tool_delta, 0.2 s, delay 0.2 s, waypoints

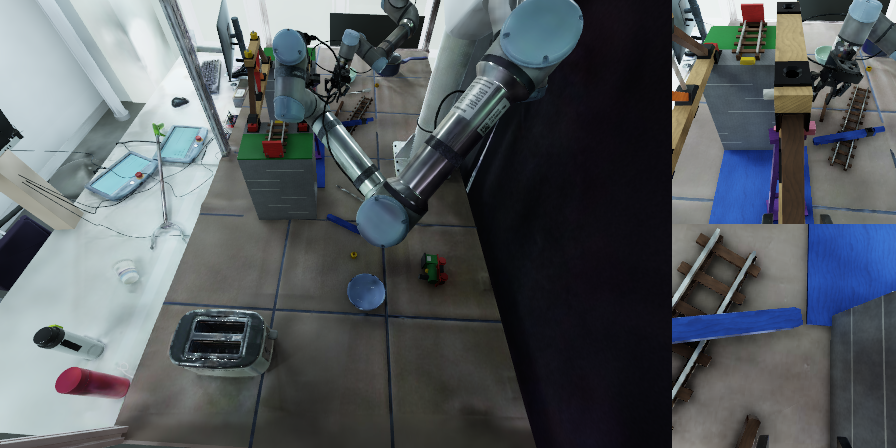R -9 897 1440, -28 95 -13, -96 -29 -5, 48. L -113 538 936, -2 71 70, 100 1 2, 34. Camera 1019, 1 82 57, 100 -1 0

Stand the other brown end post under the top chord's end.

R413453488532481541501 L500500500500499500501
